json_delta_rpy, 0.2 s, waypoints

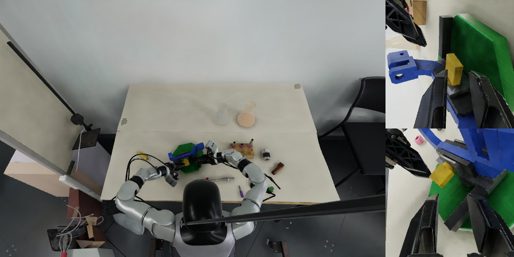R 332 -1 71, 11 90 -43, 81 -33 -49, 27. L 308 89 56, 39 -78 -50, -21 45 -87, 20. Camera -96 17 1053, 53 1 -85, -3 -100 -3

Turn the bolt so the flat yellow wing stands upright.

{"right": {"position": {"x": 0.5, "y": 0.1, "z": 0.4}, "rotation": {"roll": -0.1, "pitch": -0.2, "yaw": -0.1}, "grip": 0.34}, "left": {"position": {"x": 3.2, "y": 6.4, "z": 3.6}, "rotation": {"roll": -0.9, "pitch": -3.5, "yaw": 0.8}}}
